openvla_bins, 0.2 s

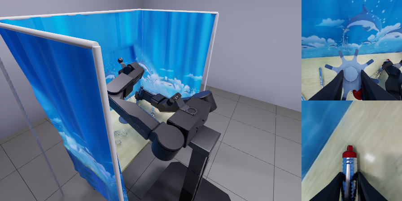R -137 -20 1534, -36 35 86, 92 28 27, 28. L -218 -175 1081, -61 24 76, 63 -44 64, 30. Base. Camera 871, 0 -83 -56

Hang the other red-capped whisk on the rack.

128 128 128 128 128 128 0 129 128 128 128 128 128 52 128 128 128
